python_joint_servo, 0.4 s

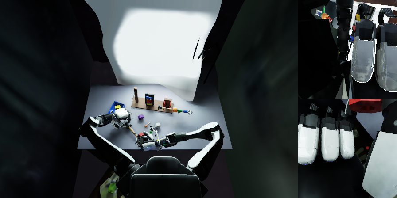R joints -47 -86 54 -67 35 -115, 255 128 71, 43 46 -78, 66 -75 -9, 44, tips 42 111 74, 46 40 80, 22 79 11, 36 77 -2, 48 77 -19. L joints 69 -60 86 31 -64 19, 362 249 25, -40 -49 -77, 75 -66 3, 25, tips 21 -98 80, 21 -47 81, 16 -73 18, 32 -72 8, 49 -71 -4. Camera -127 50 1248, 51 3 -86, 6 -100 0
right.servo_j([-0.824, -1.495, 0.948, -1.177, 0.615, -2.004])
right.gripper.move(0.044)
right.move_thumb(0.042, 0.111, 0.074)
right.move_index(0.046, 0.040, 0.080)
right.move_middle(0.022, 0.079, 0.011)
right.move_ring(0.036, 0.077, -0.002)
right.move_little(0.048, 0.077, -0.019)
left.servo_j([1.209, -1.052, 1.497, 0.548, -1.119, 0.335])
left.gripper.move(0.025)
left.move_thumb(0.021, -0.098, 0.080)
left.move_index(0.021, -0.047, 0.081)
left.move_middle(0.016, -0.073, 0.018)
left.move_ring(0.032, -0.072, 0.008)
left.move_little(0.049, -0.071, -0.004)

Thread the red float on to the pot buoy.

right.servo_j([-0.875, -1.587, 1.011, -1.147, 0.578, -2.153])
right.gripper.move(0.027)
left.gripper.move(0.010)
